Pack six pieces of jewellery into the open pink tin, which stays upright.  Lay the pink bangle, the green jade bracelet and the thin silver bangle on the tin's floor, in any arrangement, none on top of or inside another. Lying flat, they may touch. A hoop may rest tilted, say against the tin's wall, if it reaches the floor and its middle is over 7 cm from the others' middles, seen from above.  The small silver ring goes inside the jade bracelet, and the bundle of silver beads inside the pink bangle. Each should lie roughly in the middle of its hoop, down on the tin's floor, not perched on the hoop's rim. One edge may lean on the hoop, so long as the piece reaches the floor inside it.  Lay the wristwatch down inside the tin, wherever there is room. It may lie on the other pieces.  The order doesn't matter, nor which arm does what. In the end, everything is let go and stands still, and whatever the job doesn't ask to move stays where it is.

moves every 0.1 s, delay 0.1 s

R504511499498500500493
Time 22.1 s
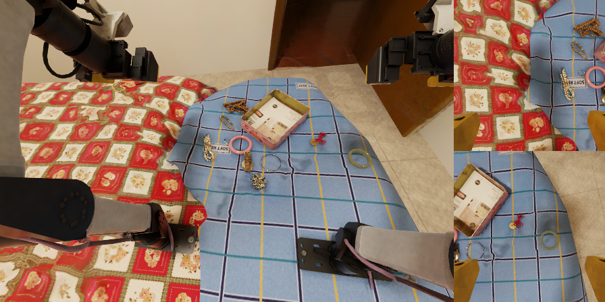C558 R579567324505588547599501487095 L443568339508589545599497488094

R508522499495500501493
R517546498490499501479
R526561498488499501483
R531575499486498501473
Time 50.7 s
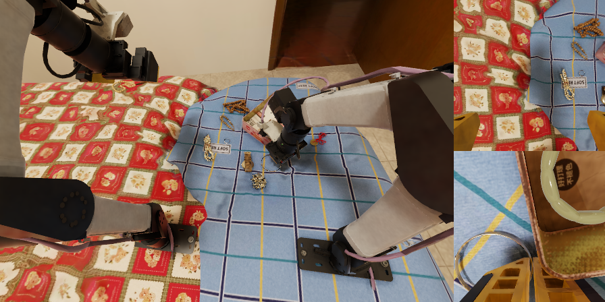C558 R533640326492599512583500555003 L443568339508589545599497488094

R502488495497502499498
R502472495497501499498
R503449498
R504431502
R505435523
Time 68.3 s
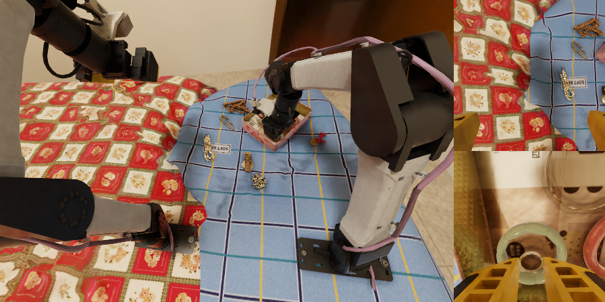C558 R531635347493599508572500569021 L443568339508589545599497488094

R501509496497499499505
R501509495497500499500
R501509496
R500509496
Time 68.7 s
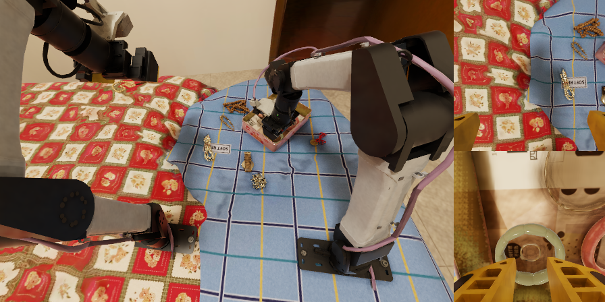C558 R531635347493599508572500569028 L443568339508589545599497488094

R500509497
R500509497
R500509497
R500509497
R500509497
R501509497
R501507497
R501504498
R501503498
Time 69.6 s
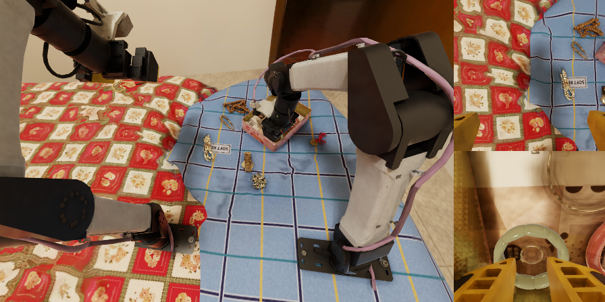C558 R532636346493600506572500569028 L443568339508589545599497488094

R501503498
R501503498
R501503498
R501503497
R500503497
R500503497
R501503497
R501503498
R501502498
R501492497
R501480498
R498458491
R495437484
R487439459503501502525
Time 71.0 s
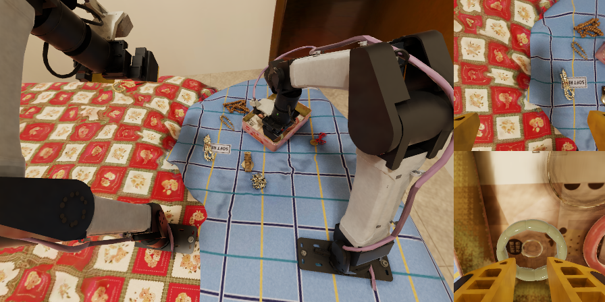C558 R532633345494600504572501569027 L443568339508589545599497488094

R478448438505501503525
R474471421504502504534
R475490418502503503520
R480506435501505503513
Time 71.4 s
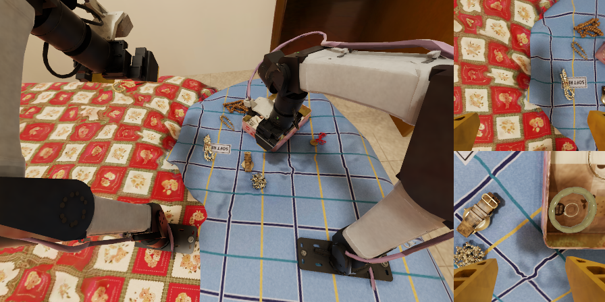C558 R525618326491599509570500572066 L443568339508589545599497488094

R484514451502506503500
R488514474504507503500
R491512486505506503500
R493503498506505503500
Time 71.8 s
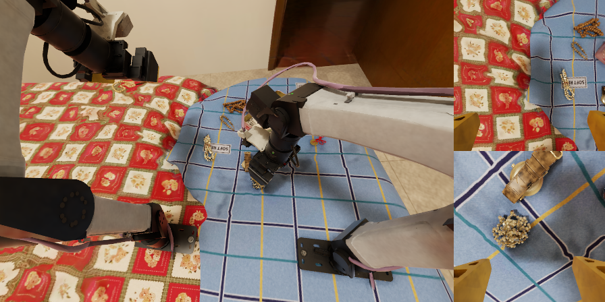C558 R521624308491599505570503571073 L443568339508589545599497488094

R495498503506504503500
R497495505506503502500
R498495504505502502500
R499496503504502501500
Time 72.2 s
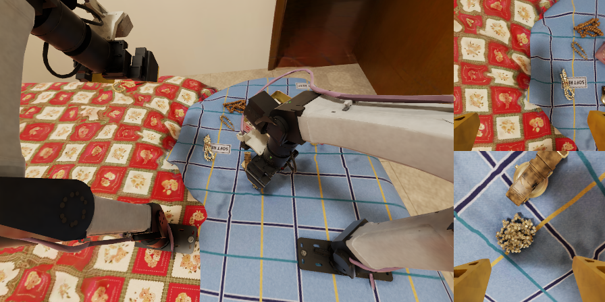C558 R520625307490599507572503569073 L443568339508589545599497488094

R499496502504501501500
R499496502504501501500
R499496502504501501500
R499496502504501501500
R499496502504501501500
R499496502504501501500
R499496502503501501500
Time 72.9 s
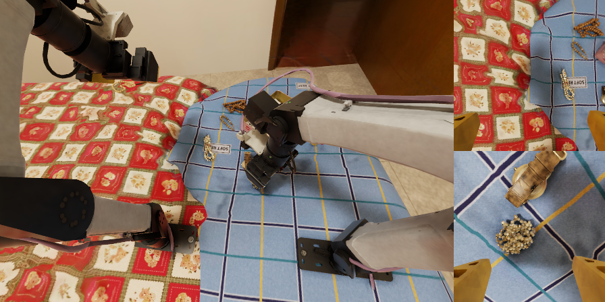C558 R520625308490599508573502569073 L443568339508589545599497488094

R500497501503501501500
R500498501
hold
hold
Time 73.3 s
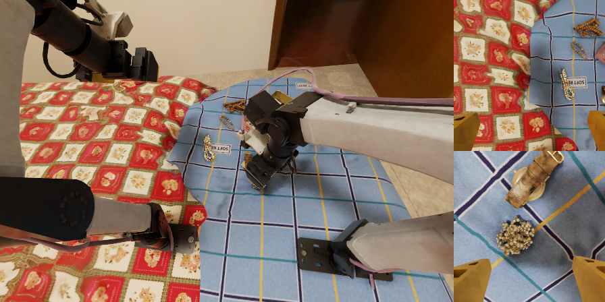C558 R520624308489599510573501568073 L443568339508589545599497488094

hold
R494507495
R488515490
R487526489
R489533494
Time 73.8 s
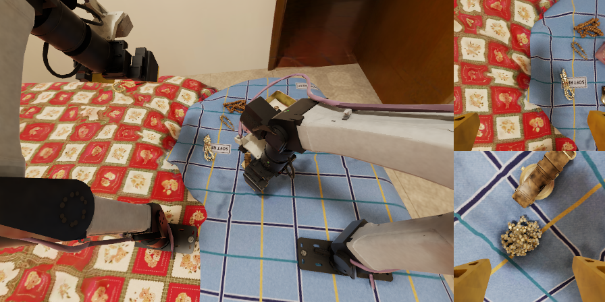C558 R518626306489599510573501569073 L443568339508589545599497488094

R494531501
R496527504
R497519505
R497516505
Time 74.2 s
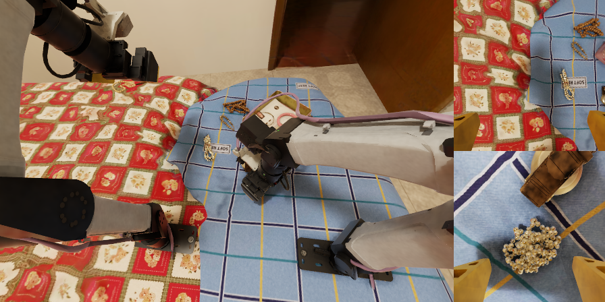C558 R517636303490599510573501568073 L443568339508589545599497488094

R499516502
R500516501
R499509502
R499505503
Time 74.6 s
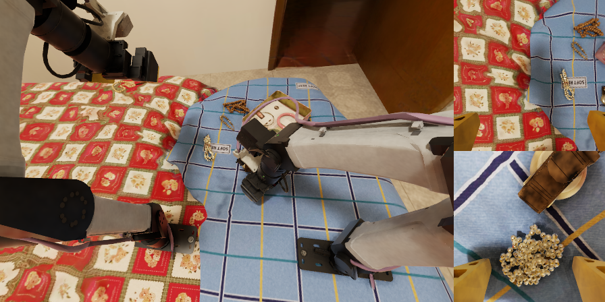C558 R516638303489599511573501568073 L443568339508589545599497488094

R499505503500500499460
R499505503500500499460
R500505502499500499460
R500505501499500499460
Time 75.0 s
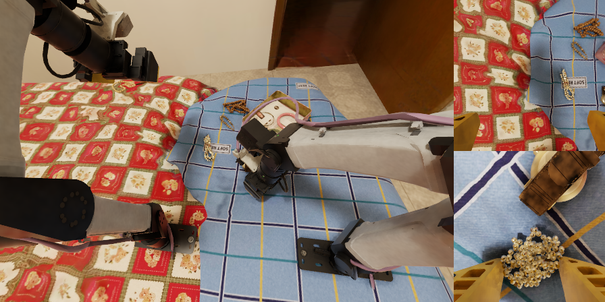C558 R516638304488599512573501568049 L443568339508589545599497488094

R500505502499500499460
R500505502499500499460
R500490502
R499476503
R502453510
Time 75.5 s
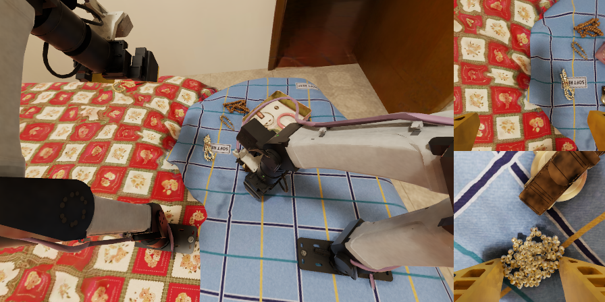C558 R516637303489599511573501568049 L443568339508589545599497488094

R505435517
R519441536500502500490
R534458549498503498490
R544480557495503496490
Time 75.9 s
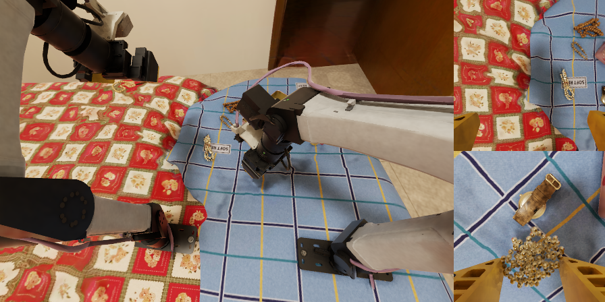C558 R517619314486598517576500565049 L443568339508589545599497488094

R542493560493501496490
R538496563494499498490
R536494566496498500490
R535494566497498501490
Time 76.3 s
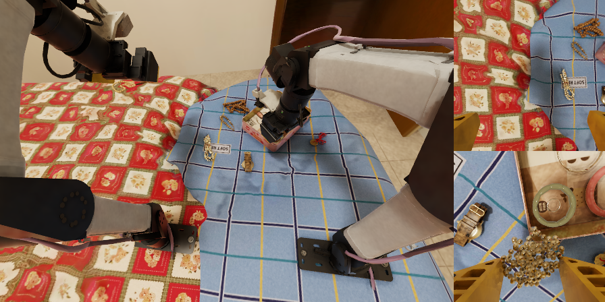C558 R531615336492599514582499558049 L443568339508589545599497488094

R534496563497498501490
R528508551497498501490
R523518539496498501490
R515521523495498502490
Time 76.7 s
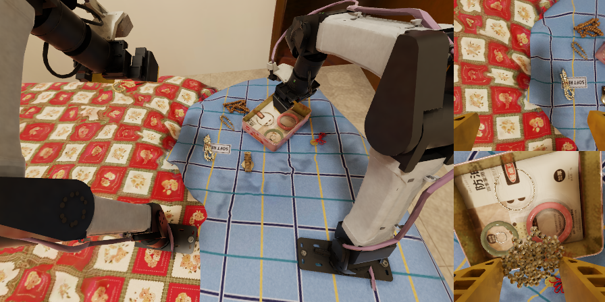C558 R540613357492598516584497555048 L443568339508589545599497488094

R509519516496498502490
R505511509498498502490
R502505506499497502490
R501502505500498502490
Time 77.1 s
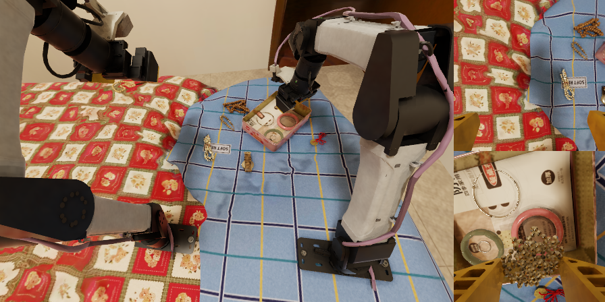C558 R544619362493599512584499555048 L443568339508589545599497488094

R501502505
R501502505
R501502505
R501502505
R501502505
R501502505
R501502505
R501502505
R501502505
R501503504
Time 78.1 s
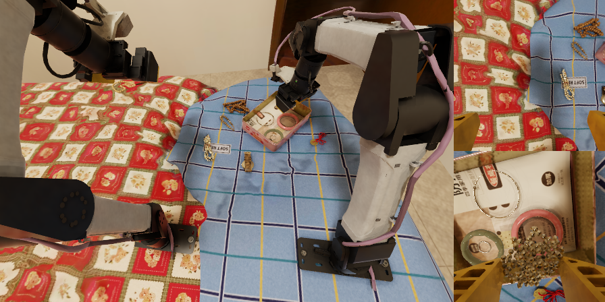C558 R544619362492599513583499555048 L443568339508589545599497488094

R501503502
R501502500
hold
hold
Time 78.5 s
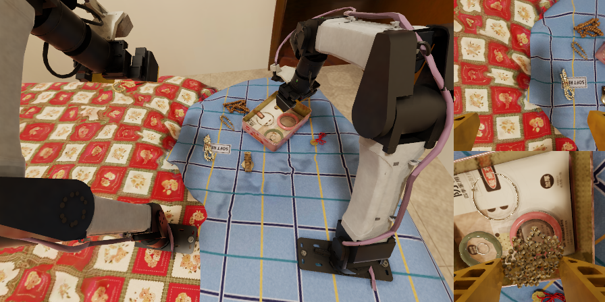C558 R544620363491599513583500556048 L443568339508589545599497488094

R502510501
R504520501
R506532500
R507543497
R505540496
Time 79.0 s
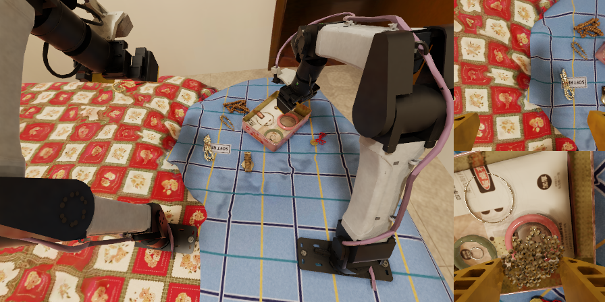C558 R545624363491599513583500556048 L443568339508589545599497488094

R503531499
R501521501
R500517502
R500517499
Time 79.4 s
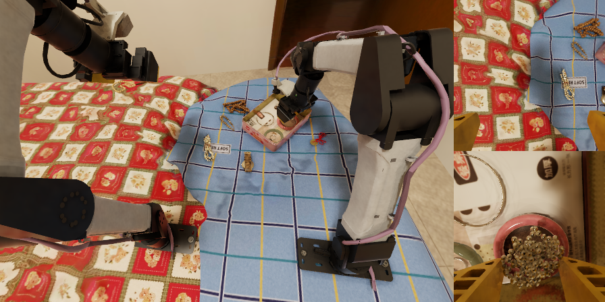C558 R547633363491599513583501556048 L443568339508589545599497488094

R500519496
R500515494
R500512495
R500506496498501500514
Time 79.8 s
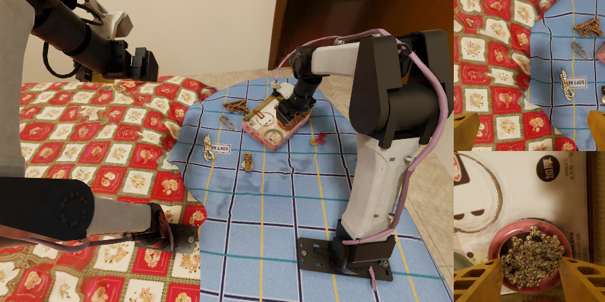C558 R546636364491599514583500556048 L443568339508589545599497488094

R500503496498501500507
R500503495498501500506
R500503495
R500503495
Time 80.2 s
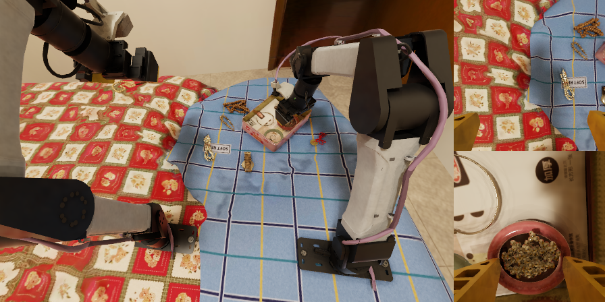C558 R546636364491599514583500556055 L443568339508589545599497488094

R500503495
R500503495
R500503496
R500503496
R500503496
R500503496
R500503496
R500503496
R500503496
R500503496
R500492496
R500480496
R493458490499503500500
R485436487501505500500
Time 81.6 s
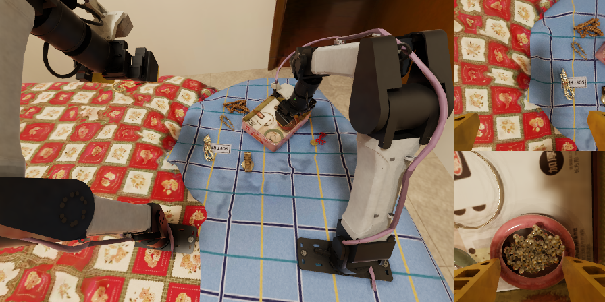C558 R547635362491599510583502555055 L443568339508589545599497488094

R468438470503514500500
R452446454505521500500
R442466438503527499505
R443483434501531499505
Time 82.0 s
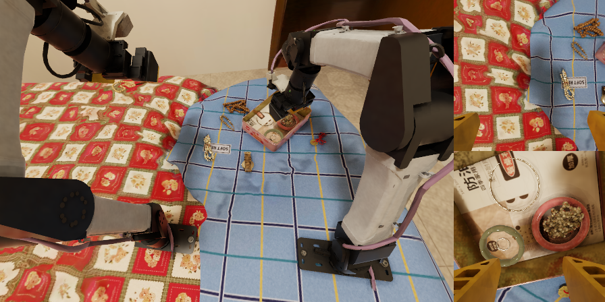C558 R536621352491599513589502546056 L443568339508589545599497488094

R448492441501534499506
R453494446503536499500
R461499459505532499500
R468505467507529499500
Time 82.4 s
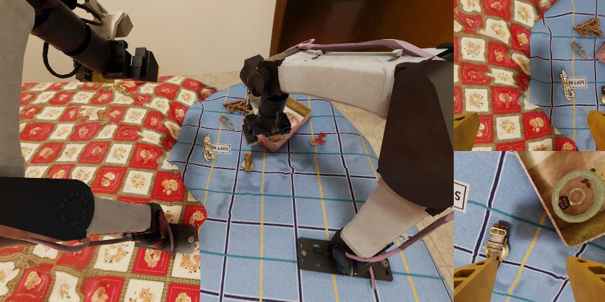C558 R518620328497600509597501523062 L443568339508589545599497488094

R480508482507523500500
R487508492507518500500
R493500503508512501500
R496495507508507501500
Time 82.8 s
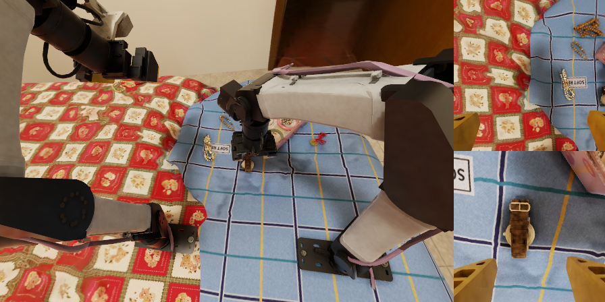C558 R511625319501600509600499504062 L443568339508589545599497488094

R498494507507504501500
R499493506506502500500
R499493506506501500500
R499493506506500500500
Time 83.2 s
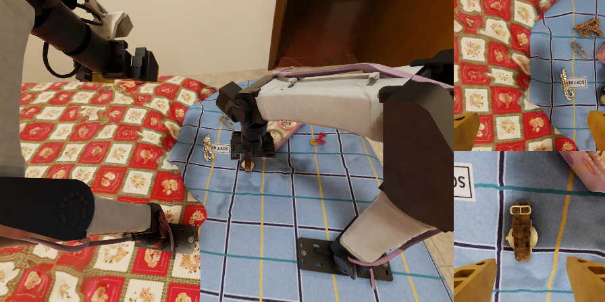C558 R510625319501599510600499499062 L443568339508589545599497488094

R499493506506500500500
R500493505506500499500
R500493505505500499500
R500493505505499499500
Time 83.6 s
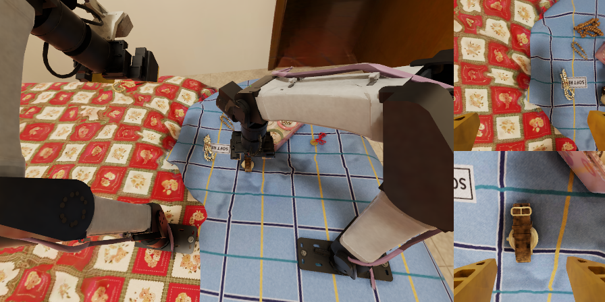C558 R510625319500599511600500499062 L443568339508589545599497488094

R500493504505499499500
R500493504505499499500
R500493504505499499500
R498502504505500499500
R495511504505500499500
R493521503505500500500
R491529503504501500500
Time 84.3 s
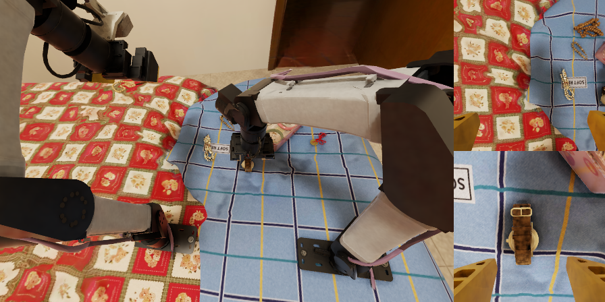C558 R510627319501599512600499499062 L443568339508589545599497488094

R493529504503501500500
R494525506504501500500
R495518507504501501500
R496515506505501501500
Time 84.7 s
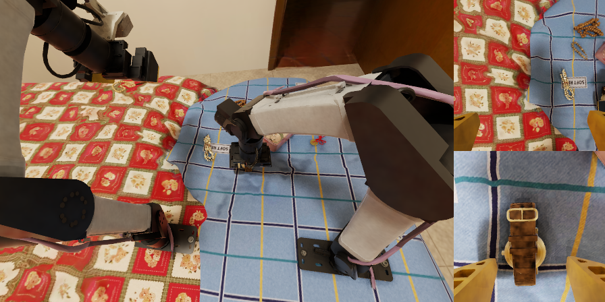C558 R509636318502599512600499499062 L443568339508589545599497488094

R497514504504500500500
R499515502503500500500
R500511501502500499494
R500508500501500498494
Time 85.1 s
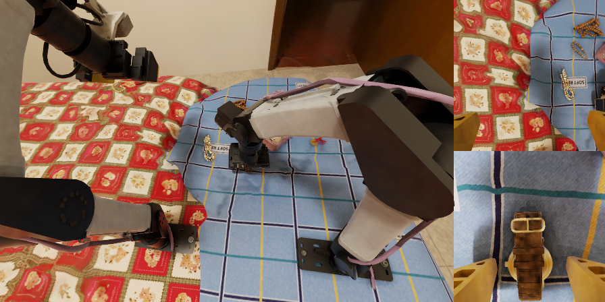C558 R508638320499599515600501498061 L443568339508589545599497488094

R500500500500500500500
hold
hold
hold
hold
R500500500
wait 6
R499500501500500500460
